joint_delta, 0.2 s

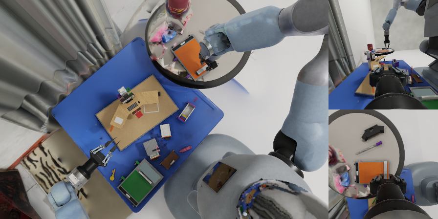R joints 74 51 -146 107 -116 19 29, 384 -342 180, 0 0 -100, -98 19 0, 29. L joints 21 -37 32 -62 -56 -31 76, 441 161 180, 0 -98 -21, -100 2 -8, 20. Camera 267 52 1304, 10 -11 -99, -73 -69 0

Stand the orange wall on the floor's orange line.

R484498504496501499489499 L500500500500500500500499
